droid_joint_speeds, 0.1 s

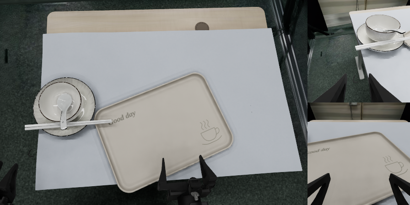R joints 5 6 0 -105 -6 -1 31, 439 -228 76, 93 1 -37, 1 -100 0, 99. L joints 1 -12 1 104 15 -11 -44, 455 223 85, 85 -19 -49, -22 -98 -1, 36. Camera 470 -115 685, 22 -7 -97, -7 -100 6

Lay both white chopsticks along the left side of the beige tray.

[0.00, 0.00, 0.00, 0.00, 0.00, 0.00, 0.00, 0.01, 0.34, -0.34, -0.16, -0.27, 0.48, -0.52, -0.40, 0.69]
